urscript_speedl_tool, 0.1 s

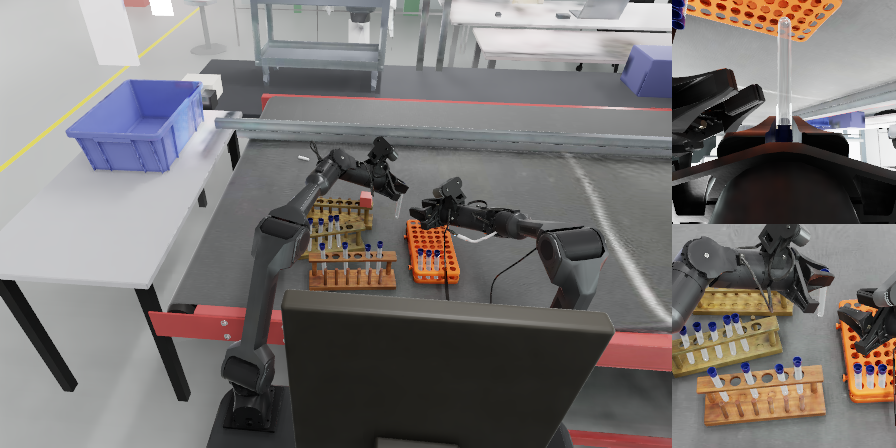R 227 728 977, -67 31 67, -71 -1 -70, 32. L 174 682 1008, 81 50 32, -37 0 93, 14. Camera 927, 0 63 78, 100 0 0

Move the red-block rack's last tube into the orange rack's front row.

speedl(in_tool([-0.038, 0.025, 0.098, 0.00, 0.00, 0.00]), a=5) # right
rq_move(155) # right
speedl(in_tool([0.009, -0.001, 0.002, 0.01, -0.11, -0.05]), a=5) # left
rq_move(228) # left
